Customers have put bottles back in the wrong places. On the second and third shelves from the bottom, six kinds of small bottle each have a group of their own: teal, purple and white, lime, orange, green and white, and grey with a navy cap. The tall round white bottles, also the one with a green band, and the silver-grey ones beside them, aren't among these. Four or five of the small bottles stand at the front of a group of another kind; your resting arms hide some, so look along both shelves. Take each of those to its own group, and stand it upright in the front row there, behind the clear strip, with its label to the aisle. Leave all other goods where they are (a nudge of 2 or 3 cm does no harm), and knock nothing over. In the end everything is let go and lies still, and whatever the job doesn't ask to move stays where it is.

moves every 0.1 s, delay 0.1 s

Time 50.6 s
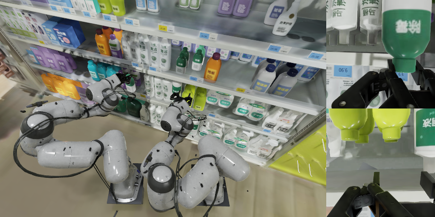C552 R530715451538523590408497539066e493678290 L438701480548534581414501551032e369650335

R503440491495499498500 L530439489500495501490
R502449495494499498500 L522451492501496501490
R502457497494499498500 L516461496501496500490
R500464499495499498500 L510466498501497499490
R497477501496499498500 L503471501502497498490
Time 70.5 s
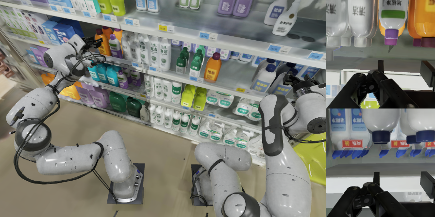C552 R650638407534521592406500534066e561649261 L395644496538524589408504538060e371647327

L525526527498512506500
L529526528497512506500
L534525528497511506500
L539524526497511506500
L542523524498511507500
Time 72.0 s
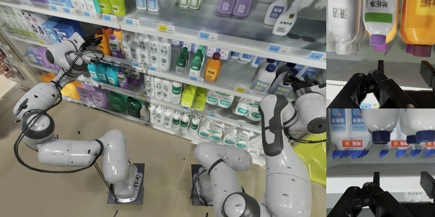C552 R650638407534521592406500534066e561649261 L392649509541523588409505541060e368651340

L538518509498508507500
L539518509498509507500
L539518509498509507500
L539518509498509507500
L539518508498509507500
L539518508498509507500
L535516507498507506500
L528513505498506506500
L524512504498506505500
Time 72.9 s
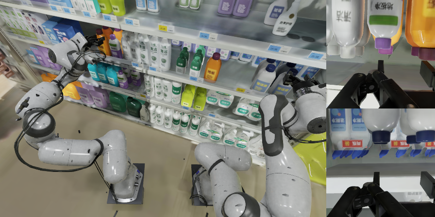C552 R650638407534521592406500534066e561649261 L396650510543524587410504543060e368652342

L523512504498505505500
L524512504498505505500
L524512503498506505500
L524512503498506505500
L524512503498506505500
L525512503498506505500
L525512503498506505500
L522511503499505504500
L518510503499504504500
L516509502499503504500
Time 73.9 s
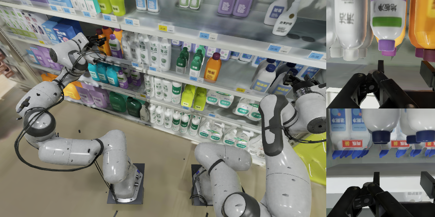C552 R650638407534521592406500534066e561649261 L398651511544525586411502545060e368652343

L516509502499503504500
L516508502499503503500
L516508502498503503500
L516508502498503503500
L516508502498503503500
L516508502498503503500
L516508502498503503500
L514508502499503503500
L509506501499502503500
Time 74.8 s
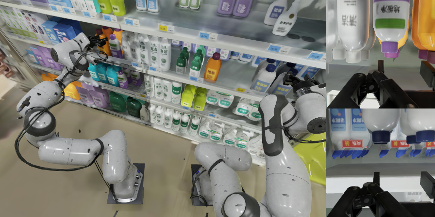C552 R650638407534521592406500534066e561649261 L400652511545526585411502546060e368652343

L504504500
L501503499
L499502499
L499502499
L499502499
L499502499
L499502499
L499502499
hold
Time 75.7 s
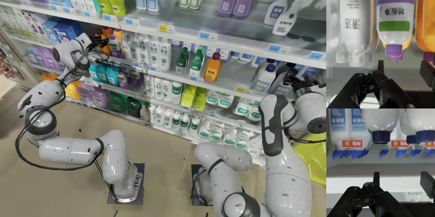C552 R650638407534521592406500534066e561649261 L402653512546527585412500548060e368651344

hold
hold
hold
hold
hold
hold
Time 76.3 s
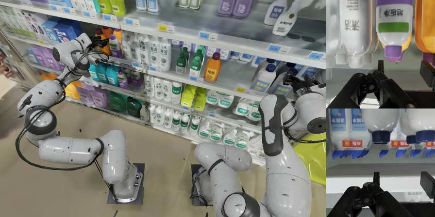C552 R650638407534521592406500534066e561649261 L401653512546528585412500547060e369651344

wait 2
L503500503
L505501506
L511505516
L517508526
L522509536
L524508542
L521505542502498498500
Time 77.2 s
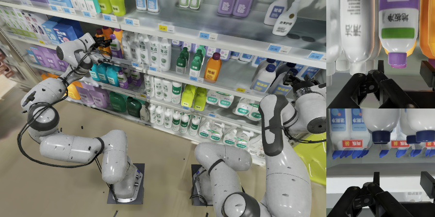C552 R650638407534521592406499534066e561649261 L406657516547530583413500549060e370651349

L518504539502497498500
L511501531502497498500
L506500524502497499500
L501498516502497498500
L498497511502497499500
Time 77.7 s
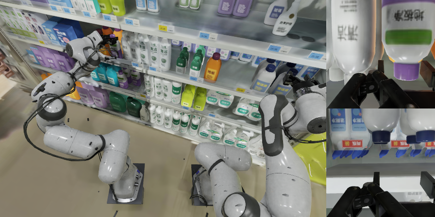C552 R650638407534521592406499534066e561649261 L413660526547529583413500550060e373651360

L498497508502497498460
L499497507501497498460
L500497506501498499460
L500497506501498499460
L500498506501498498463
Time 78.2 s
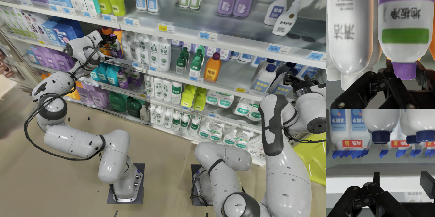C552 R650638407534521592406499534066e561649261 L412659527547529584413499549037e373651361

L500497506501498498464
L500493506502498498464
L500489505502498498490
L499478503503498498490
L499466501503498498490
L498457500504498497490
L499451498504498497490
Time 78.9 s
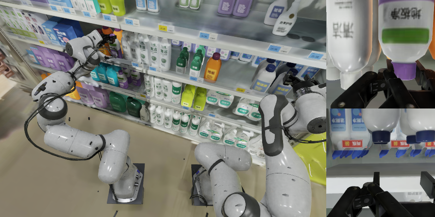C552 R650638407534521592406499534066e561649261 L411658527546529584413499549036e374651361

L500455498503498496490
L500463498503498496490
L501472499502499496490
L501478499502499495490
L501481500501499495490
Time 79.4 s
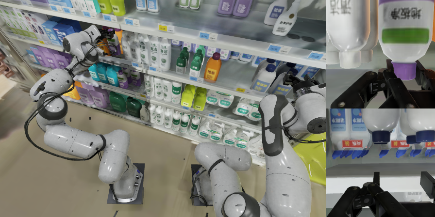C552 R650638407534521592406499534066e561649261 L411650527545527585412496548036e375648360

L501481500501499495490
L501481500501499495490
L501481500502499495490
L501481500502499495490
L501481500502499495490
L501481500502499495490
L501481500502499495490
L501481500502499495490
L501482500502499495490
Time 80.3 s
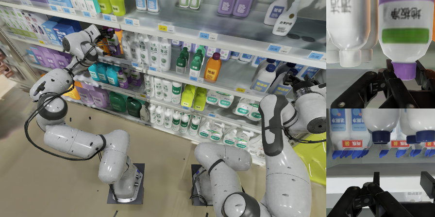C552 R650638407534521592406499534066e561649261 L411649527545527585412497548036e375648359

L501487500501499496490
L501493500
L500497501
hold
hold
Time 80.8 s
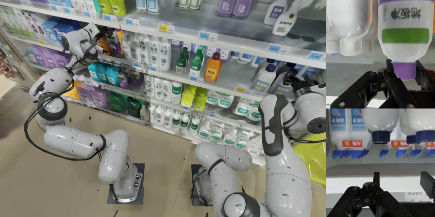C552 R650638407534521592406499534066e561649261 L411645526546525585412499547036e375648359

L498498496
L496498491
L492497478
L489498467
L488500456
L487502451
L489503448
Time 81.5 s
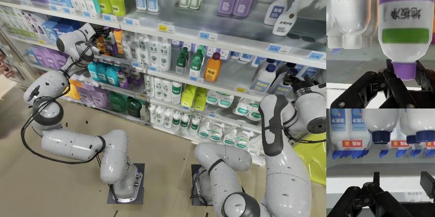C552 R650638407534521592406499534066e561649261 L406643519544525586411499546036e373647351

L491503448
L494507448501503498490
L496511449502503498490
L501522454502503498490
L506530459502504499490
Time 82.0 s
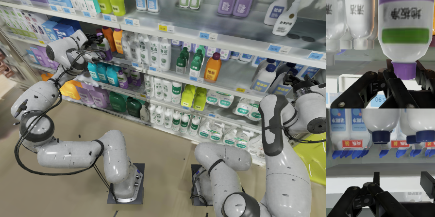C552 R650638407534521592406499534066e561649261 L399644502543526586410500544036e370647335

L512538469503504499490
L517541477504504500490
L519542485505503500490
L519544490505502500490
L518545492505502500490
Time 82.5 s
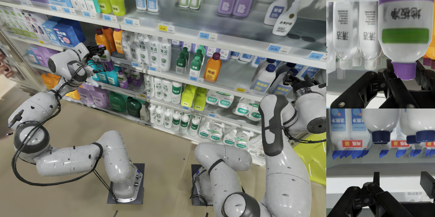C552 R650638407534521592406499534066e561649261 L401659494544529585411502546036e367652326

L518545492505502500490
L518544492505502500490
L518543493506501499490
L519542494506501499490
L520542494506502499490
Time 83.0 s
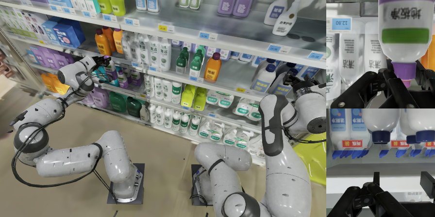C552 R650638407534521592406499534066e561649261 L404677491544530585411502546036e365655326

L521542495506502499490
L521541495506502499490
L521541495506502499490
L522540495506502499490
L523540496506502499490
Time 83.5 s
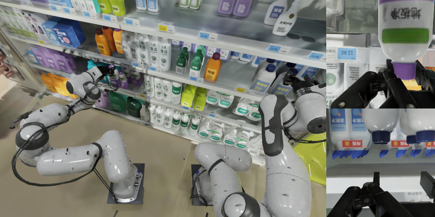C552 R650638407534521592406499534066e561649261 L408695489544531584411502546036e363661329

L523540498506502499490
L524538500506502499490
L524534502506501499490
L522525503506501499490
L521519504506501500490
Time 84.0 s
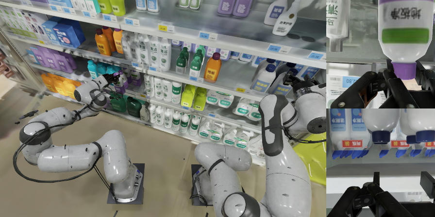C552 R650638407534521592406499534066e561649261 L412712489545531584411502546036e360667334

L519514504506501500490
L517512504506501500490
L515510504505501500490
L514508504505501500490
L512505505506501500490
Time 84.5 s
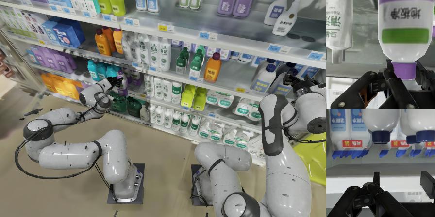C552 R650638407534521592406499534066e561649261 L416719490545531584412502547036e359670338

L512504505506501500490
L512504505506501500490
L512504505506501500490
L512503505505500500490
L511500504505500500490
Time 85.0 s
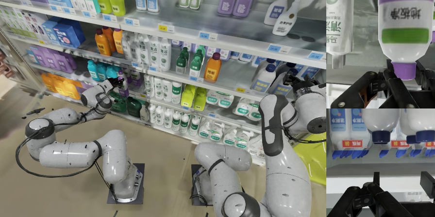C552 R650638407534521592406499534066e561649261 L417723491545531584412502547036e359672341

L511498503505500500490
L510497502505501500490
L509497502505501500490
L508497501505501500490
L509497501505501500490
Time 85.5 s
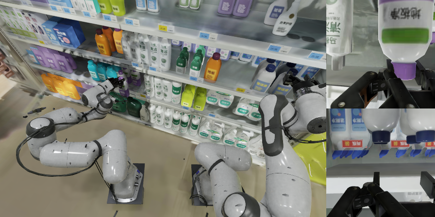C552 R650638407534521592406499534066e561649261 L417723492545531584412502547036e359672342

L509497501505501500490
L510498501505501500490
L510498501505501500490
L510497501505501500490
L510497501505501500490
L510497501505501500490
L510497501505501500490
L510497501505501500490
L509498501505501499490
L507498500503500499490
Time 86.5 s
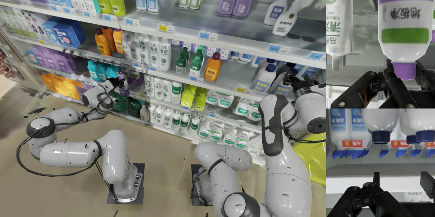C552 R650638407534521592406499534066e561649261 L418723492545530584412500547036e359673342

L504499499
L501498499
L500498498
L500498498
L500498498
L502499502
L504499507
L509500519
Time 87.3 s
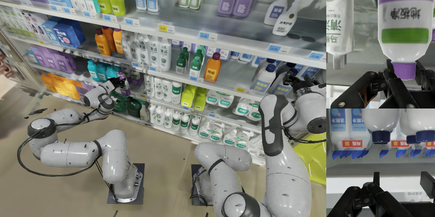C552 R650638407534521592406499534066e561649261 L420723493545527585412501547036e358676344

L512501531
L514502541
L515503547
L515502549
L513502550
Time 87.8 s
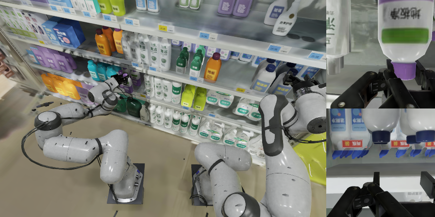C552 R650638407534521592406499534066e561649261 L425724503546527584412499548036e361677355

L510501546
L508501543
L503500534
L500498526
L496502516
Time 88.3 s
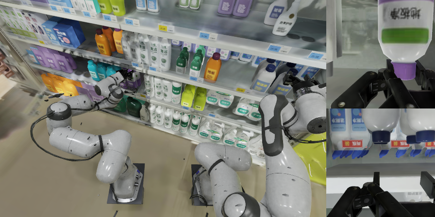C552 R650638407534521592406499534066e561649261 L431725517547527584413499549036e366679369

L494505509
L493514504
L493518502
L494518502
L495515503
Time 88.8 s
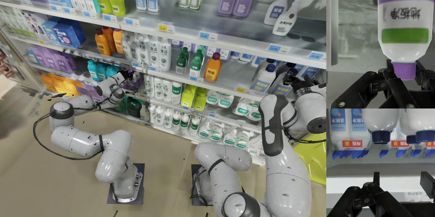C552 R650638407534521592406499534066e561649261 L431731519546528584412501548036e366682372

L496510504
L496507504
L496504504
L496503504
L496500504
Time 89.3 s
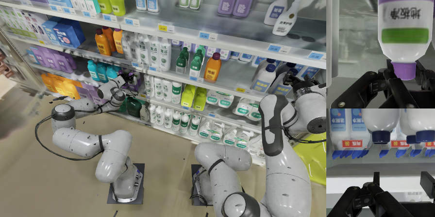C552 R650638407534521592406499534066e561649261 L431737518546528584412502548036e366688372

L496500504
L496500503
L496500503
L496500503
L496500503
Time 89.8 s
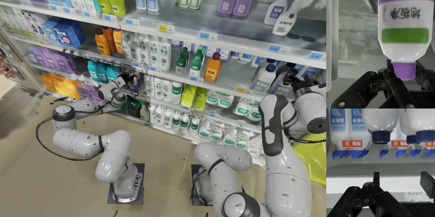C552 R650638407534521592406499534066e561649261 L431739519546527585412501547036e366690372

L496500503
L496500503
L496500502
L496500502
L497500501
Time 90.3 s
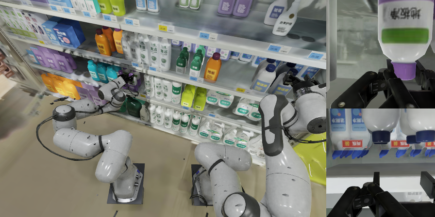C552 R650638407534521592406499534066e561649261 L430739519545527585412501547036e366690372

hold
hold
hold
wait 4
L500498499500501500522
L500497499500501500522
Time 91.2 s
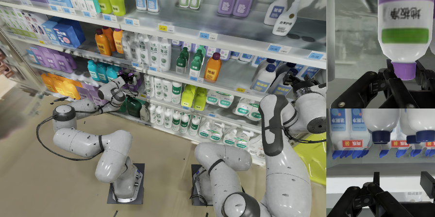C552 R650638407534521592406499534066e561649261 L430739520545527585412500547036e366690372

L500495499500501500522
L500495498499501500515
L498488489499501500506
L495481481
L490484466
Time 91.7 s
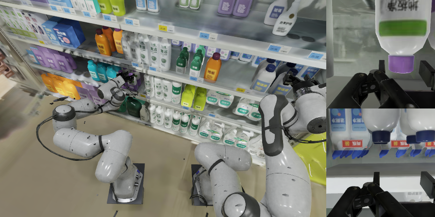C552 R650638407534521592406499534066e561649261 L429736520545526586412499547058e366689371

L487491452497501500500
L486499442496501499500
L490503448496501499500
L493501447496501498500
L496499446497501499500
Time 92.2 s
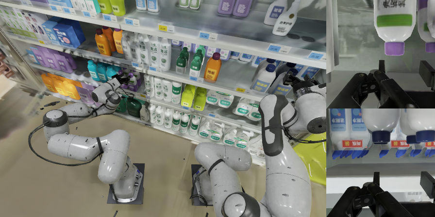C552 R650638407534521592406499534066e561649261 L423732509544525586411498546058e361686360

L497496443497502499500
L499496451497501499500
L508479450497501499500
L519463448
L531447453497500499526
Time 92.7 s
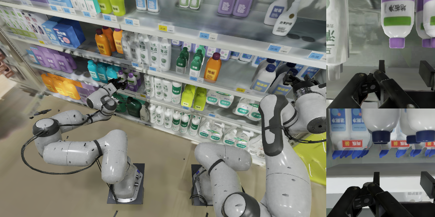C552 R650638407534521592406499534066e561649261 L420727495544524586411498546058e358682347

L537443457496499499526
L541445462494499500523
L542448465493499500513
L540451467492498501500
L538453467492497501500
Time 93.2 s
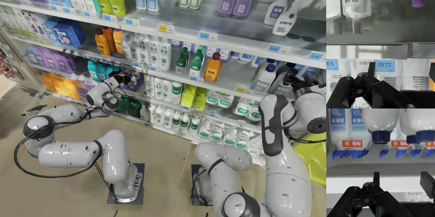C552 R650638407534521592406499534066e561649261 L433699485546518587412497547084e362663339

L536456468492496501500
L535459469492496501500
L533461471492496501500
L532463473492495501500
L532464475491496500500
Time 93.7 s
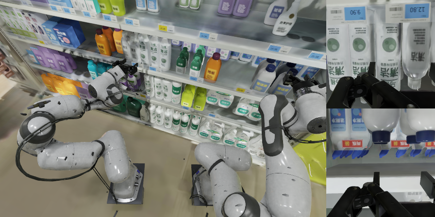C552 R650638407534521592406499534066e561649261 L447670477545516588411497546084e375641330

L532467476491496500500
L532468478491496500500
L532468480491496500500
L534469482491496500500
L536468484492496499500
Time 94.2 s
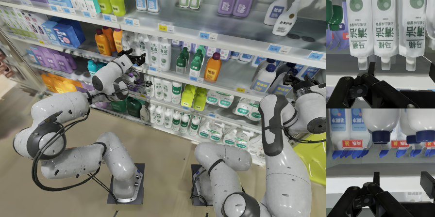C552 R650638407534521592406499534066e561649261 L462646467544516589411496545084e393628316

L541470485492495499500
L545472485492495498500
L542483489492495498500
L537493493492495498500
L533500496492495498500
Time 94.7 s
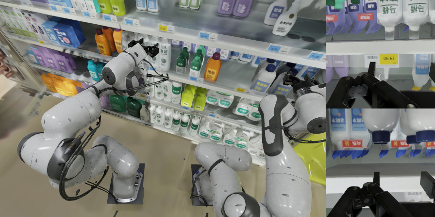C552 R650638407534521592406499534066e561649261 L481625457543514589410495544084e411622303

L521508501492495498500
L522511501492495498500
L525513500492495498500
L531513499492495498500
L524516501492495498500
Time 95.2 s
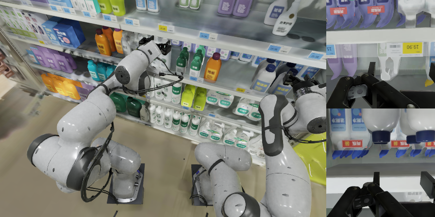C552 R650638407534521592406499534066e561649261 L495619452541513590410495542084e423621298

L524519502492495497500
L525522503492495497500
L529523502492495497500
L522523504492495497500
L522526505492494497500
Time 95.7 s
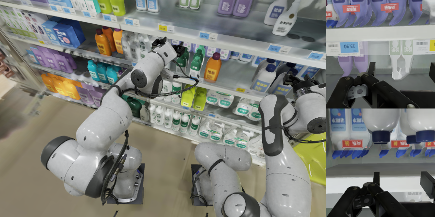C552 R650638407534521592406499534066e561649261 L511618447541513590410495542084e435621295

L523529506492494497500
L527531504493494497500
L519529506493494497500
L518530506494493497500
L517530506494493497500
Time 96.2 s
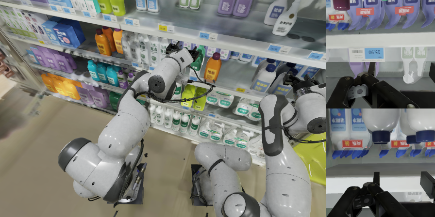C552 R650638407534521592406499534066e561649261 L527623443541514590410495542084e447623293

L520532505495493497500
L513529506495493497500
L512531507495492496500
L513532507495492496500
L517535507496492496500
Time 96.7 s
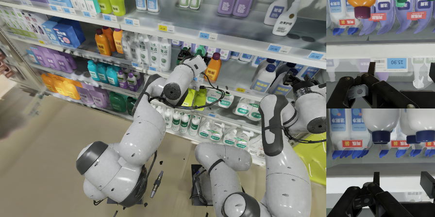C552 R650638407534521592406499534066e561649261 L540629439541514590409495542084e458627291

L510531509496492496500
L509531510496492496500
L510530510497492496500
L515532510497492496500
L509528512497492496500
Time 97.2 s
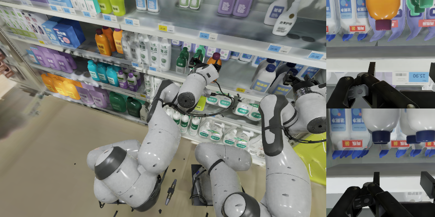C552 R650638407534521592406499534066e561649261 L554638435541514590409496542084e469633288

L509528519497491496500
L508527525497491496500
L501523527497491496500
L497520534497492496500
L493516537496492496500
